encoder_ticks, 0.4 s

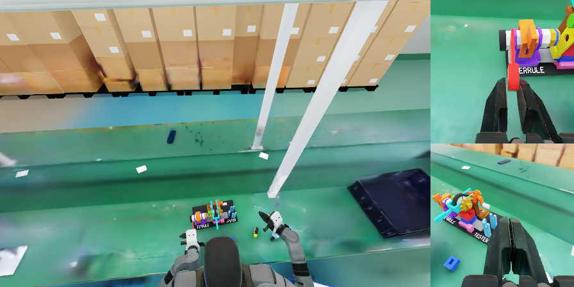R joints 19 -55 -37 -28 58 28 38, 259 -216 229, 79 56 -25, 58 -81 0, 0. L joints 3 38 -16 -58 -77 47 75, 221 134 118, 78 6 -62, 7 -100 -1, 10. Camera -47 25 1129, 66 -4 -75, -7 -100 -1
2268,1428,1623,1724,2705,2368,2481,0,2078,2483,1864,1384,1175,2585,2906,10

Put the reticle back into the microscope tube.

2268,1428,1623,1724,2705,2368,2481,0,2083,2382,1750,1446,1280,2565,2927,0
